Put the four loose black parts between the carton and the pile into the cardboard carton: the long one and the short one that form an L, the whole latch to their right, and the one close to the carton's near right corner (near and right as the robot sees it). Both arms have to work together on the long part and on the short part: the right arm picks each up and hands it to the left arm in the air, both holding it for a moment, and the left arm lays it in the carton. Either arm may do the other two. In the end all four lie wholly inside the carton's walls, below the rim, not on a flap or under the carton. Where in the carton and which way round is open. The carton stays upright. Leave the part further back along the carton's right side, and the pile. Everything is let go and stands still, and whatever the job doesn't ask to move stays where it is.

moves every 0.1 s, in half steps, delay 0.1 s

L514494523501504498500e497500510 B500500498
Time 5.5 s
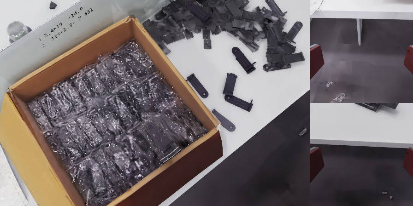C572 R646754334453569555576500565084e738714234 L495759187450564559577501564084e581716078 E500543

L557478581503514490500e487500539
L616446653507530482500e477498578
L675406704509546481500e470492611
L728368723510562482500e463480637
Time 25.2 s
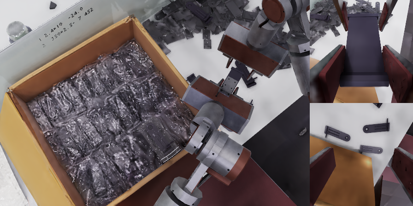C572 R564717345500600499584500446059e610693304 L551704328537571560585500447036e493689217 E500543

L432442478499492502490
L442452482497494503490
L468474491
L493494499
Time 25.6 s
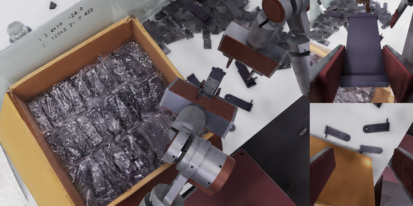C572 R564717345500600499584500446059e610693304 L538693323533572561588500452036e486686217 E500543

hold
hold
L487514500e495506490
L456552496497502497490e480518467
L415596488494502498490e464530440
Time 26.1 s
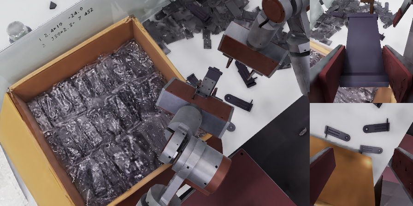C572 R564717345500600499584500446059e610693304 L535695323533572560587500451036e484687214 E500543

L376632476494500498490e451538416
L347650461e445540398
L327654447497494497490e446534388
L327640434498492499490e452526390
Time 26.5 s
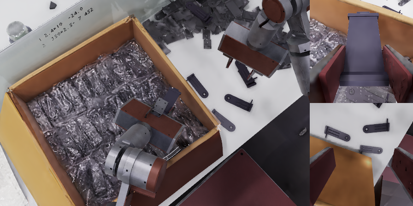C572 R564717345500600499584500446059e610693304 L507722318535574558587498450036e474694197 E500543

L338620428500492503490e458516398
L372588438502492504490e468508420
L419552457502492504490e480504449
L467520483e494502479
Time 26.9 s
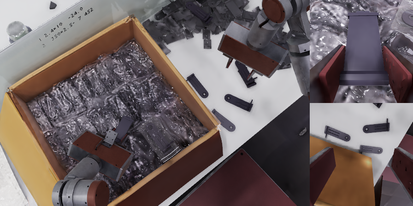C572 R564717345500600499584500446059e610693304 L474746304529574561590501456036e466697178 E500543

L494504498
hold
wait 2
L500500500500500500516
L500500500500500500516
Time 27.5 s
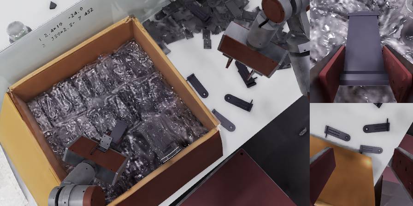C572 R563717345500600499584500446059e610693304 L474747303529574561590501456038e466698176 E500543

L501500498500502500511
hold
hold
hold
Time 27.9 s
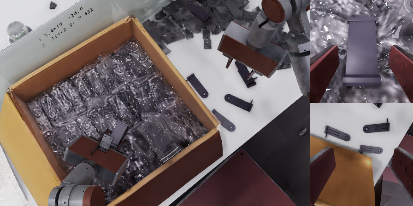C572 R563717345500600499584500446059e610693304 L474747303529574561590501456051e466698176 E500543

L506480502500500500518
L513458503500500500518
L542448510501502498505
L572442517
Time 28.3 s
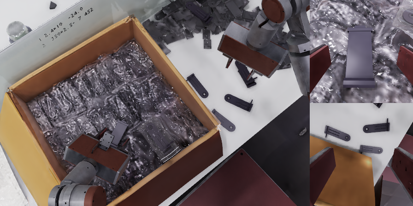C572 R563717345500600499584500446059e610693304 L477741304529573561590500456069e466698177 E500543

L582444518500504500500
L587446519503506500500
L585448520503506500500
L588446520
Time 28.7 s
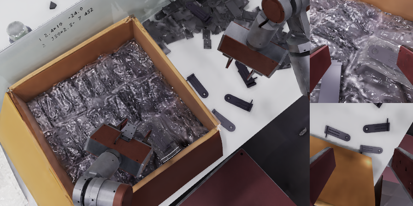C572 R563717345500600499584500446059e610693304 L494729307532573561589500454069e470699183 E500543

L587448519500504500500
L584448519501506498500
L584446519503506500500
L585446520
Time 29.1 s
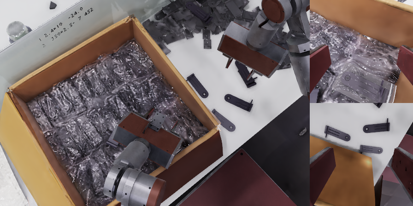C572 R563717345500600499584500446059e610693304 L513718312534572561587500451069e477698193 E500543

L587446519501504498500
L588444520501506498500
L587446519502506501500
L588444520503506500500
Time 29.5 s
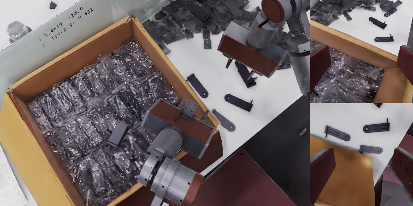C572 R563717345500600499584500446059e610693304 L531706316536571560586500449069e486696204 E500543

L572454517
L564460515
L536476507
L509494502e492492506
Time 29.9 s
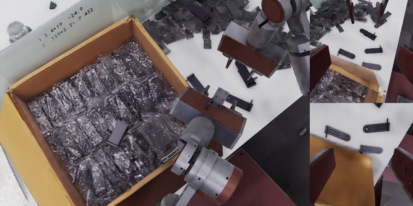C572 R563717345500600499584500446059e610693304 L546697319537571560585500447069e493693213 E500543

Le487496500
hold
hold
hold
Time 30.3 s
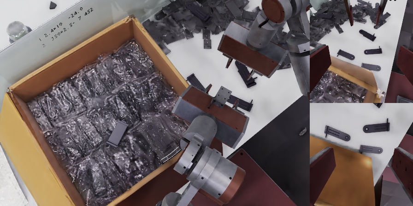C572 R563717345500600499584500447059e611693304 L546696319537571560585500447069e492692214 E500543

R499502502500498500500e502502501
R499510504503490500500e506504502
R498520506503480500500e511508502
R496530507503470500500e517512504
R497538510504462498500e523516507
R498546509503454497500e528518508
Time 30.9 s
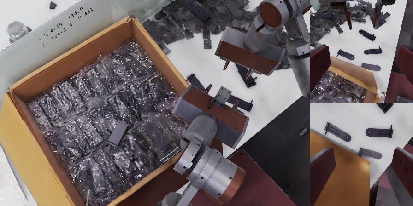C572 R563722346500600502593501463059e613695305 L546696319537571560585500447069e492692214 E500543

R498552506503450497500e530520508
R498558506504446498500e536522507
R502564504501442498500e539524507
R503570503500440497500e540522508
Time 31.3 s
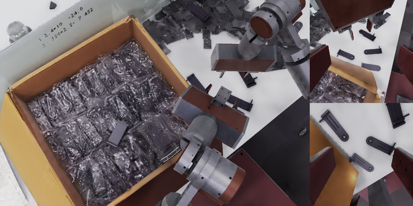C572 R562733348500600505600500503059e620699306 L546696319537571560585500447069e492692214 E500543

R505572497500440497500e543522508
R510576495500440497500e546522505
R514574493500442497500e546522505
R516572487497446497500e543520505
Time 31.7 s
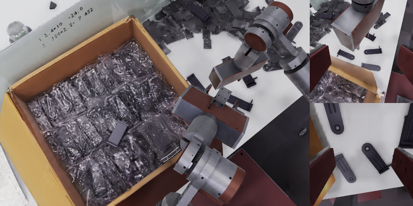C572 R563749347499600504588498548059e629704308 L546696319537571560585500447069e492692214 E500543

R519572487497448497500e543518505
R519566487497454497500e539514504
R519560487496458499500e534512503
R518550489496464499500e531510503
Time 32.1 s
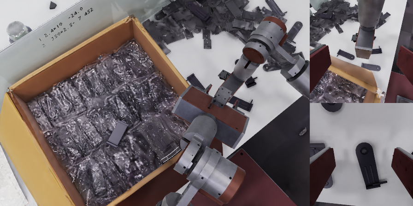C572 R566763344500600502563499578059e637707309 L546696319537571560585500447069e492692214 E500543

R518542489497472500500e527508502
R512530492497480500500e520506501
R510518495498490499500e510502501
R504506498e503502500
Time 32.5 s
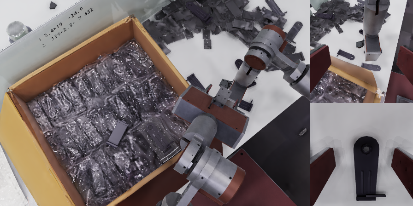C572 R569771342500600500547500588059e642709309 L546696319537571560585500447069e492692214 E500543

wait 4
R500502500
R502504501
R502504501
R502504501
